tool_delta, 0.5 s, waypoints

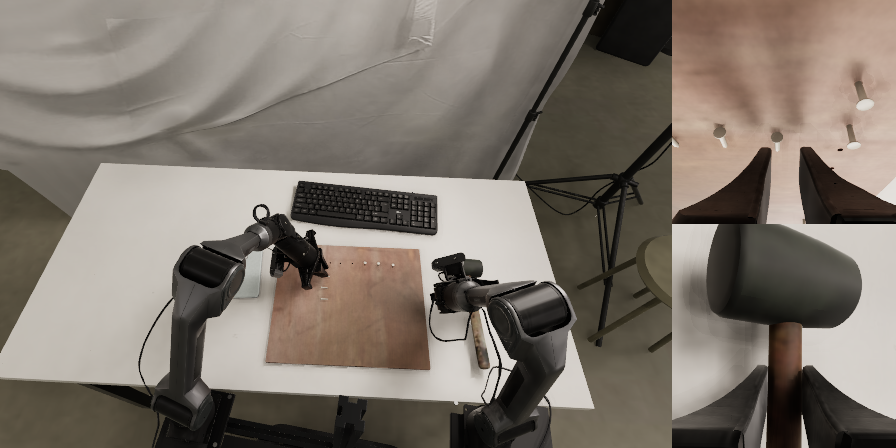R 356 905 411, 50 76 43, 84 -54 -3, 19. L -26 910 464, 49 87 -2, 3 1 100, 16. Camera 946, 1 83 56, 100 -1 0

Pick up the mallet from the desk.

R514520480497502501481 L502496512500501498500
